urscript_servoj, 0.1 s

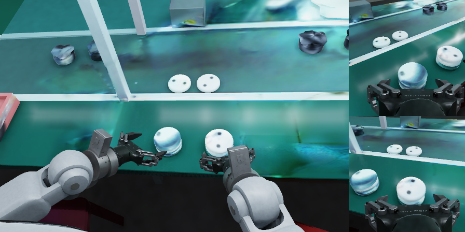R joints -85 55 18 121 35 -41 13, 449 -195 78, 76 21 -62, 26 -97 -1, 102. L joints 58 -53 15 -115 -47 40 -24, 464 6 80, 65 -45 -61, -57 -82 0, 102. Camera 1 -200 855, 58 16 -80, 10 -99 -12
servoj([-1.4785, 0.9684, 0.3104, 2.1201, 0.6103, -0.7122, 0.2216]) # right
rq_move(0) # right
servoj([1.0146, -0.9202, 0.2646, -2.0157, -0.8270, 0.7008, -0.4185]) # left
rq_move(0) # left

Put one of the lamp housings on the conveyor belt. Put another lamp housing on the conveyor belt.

servoj([-1.4701, 0.9555, 0.2982, 2.1160, 0.6198, -0.7074, 0.2322]) # right
servoj([1.0124, -0.9214, 0.2656, -2.0105, -0.8279, 0.7003, -0.4189]) # left
